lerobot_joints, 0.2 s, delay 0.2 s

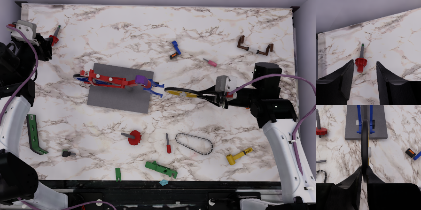R joints 2 103 80 -37 -68 -60, 393 -145 172, 17 93 -32, 98 -17 2, 10. L joints 13 121 88 14 22 14, 598 385 134, 93 -17 -33, -22 -97 -12, 34. Camera 301 0 853, 8 -1 -100, 0 -100 1
{"right_j1.pos": 1.6, "right_j2.pos": 103.4, "right_j3.pos": 79.9, "right_j4.pos": -36.7, "right_j5.pos": -67.7, "right_j6.pos": -60.3, "right_grip.pos": 11, "left_j1.pos": 12.8, "left_j2.pos": 121.2, "left_j3.pos": 87.5, "left_j4.pos": 13.6, "left_j5.pos": 22.1, "left_j6.pos": 14.2, "left_grip.pos": 39}

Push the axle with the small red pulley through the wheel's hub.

{"right_j1.pos": 1.6, "right_j2.pos": 103.4, "right_j3.pos": 79.9, "right_j4.pos": -36.7, "right_j5.pos": -67.7, "right_j6.pos": -60.3, "right_grip.pos": 0, "left_j1.pos": 16.5, "left_j2.pos": 126.5, "left_j3.pos": 88.6, "left_j4.pos": 9.8, "left_j5.pos": 26.8, "left_j6.pos": 15.2, "left_grip.pos": 38}
